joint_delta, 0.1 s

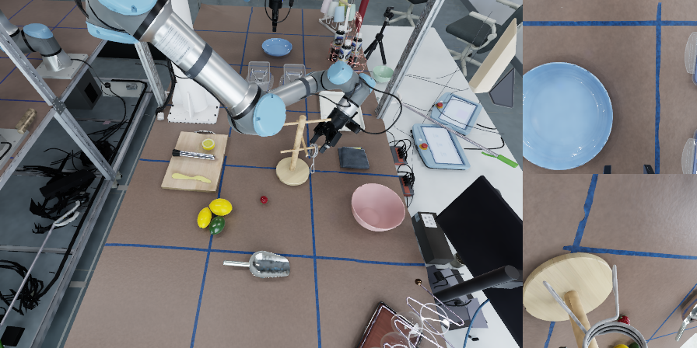R joints 55 -33 56 -135 114 7, 593 -401 159, -52 -50 -69, 29 -87 41, 88. L joints -54 -88 -123 -91 -125 -47, 400 472 203, 0 0 -100, -1 -100 0, 31. Camera 396 -1134 1002, -2 57 -82, 100 5 1

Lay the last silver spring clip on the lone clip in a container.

R492480515506500509460 L500500500500500500501
